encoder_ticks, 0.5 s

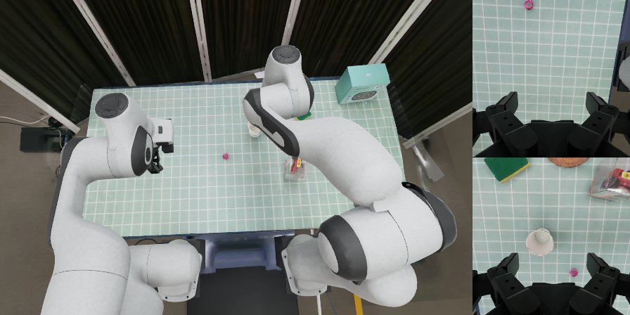R joints 4 -4 11 -130 2 126 58, 492 -115 247, 1 1 -100, -100 -2 -1, 85. L joints 1 -41 1 -153 -1 111 44, 329 256 307, -1 -3 -100, -100 -5 1, 85. Camera 52 20 1127, 30 -1 -95, -4 -100 0
2098,2001,2171,574,2071,3483,2705,85,2058,1584,2061,312,2037,3314,2549,85

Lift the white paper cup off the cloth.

2115,2139,2179,628,2023,3555,2759,85,2058,1584,2061,312,2037,3314,2549,85
